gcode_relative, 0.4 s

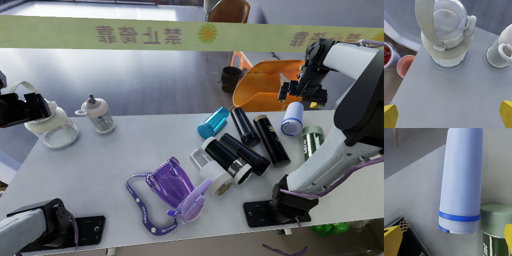R 348 -491 152, 24 -33 -91, -50 -85 17, 94. L 216 385 239, 54 30 -78, 44 -90 -4, 93. Camera -95 -5 542, 64 -10 -76, -10 -99 5

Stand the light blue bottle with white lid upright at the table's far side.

T1 G91 G1 X2.7 Y-7.6 Z-11.0 A-0.6 B0.2 C-1.2 S94.4
T2 G91 G1 X-9.5 Y4.5 Z6.4 A-1.3 B0.9 C-0.9 S93.6
